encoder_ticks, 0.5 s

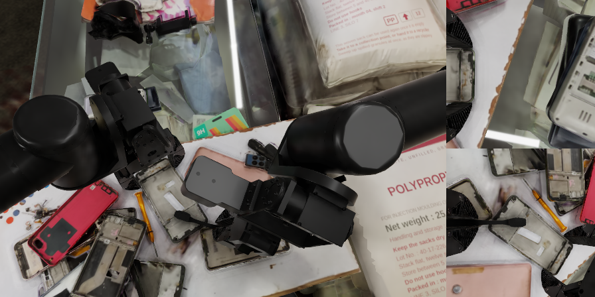R joints -81 -53 80 -143 -146 44 -74, 275 -53 36, 29 28 -91, 70 -71 1, 9. L joints -96 27 -98 -98 174 10 82, 437 18 6, 7 1 -100, 14 -99 0, 73. Camera 148 6 621, 41 -19 -89, -43 -90 0
1122,1443,2954,420,387,2547,1208,9,960,2351,930,934,4024,2160,2978,73

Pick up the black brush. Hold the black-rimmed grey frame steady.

1092,1520,3031,446,387,2354,1134,0,960,2351,930,934,4024,2160,2978,63
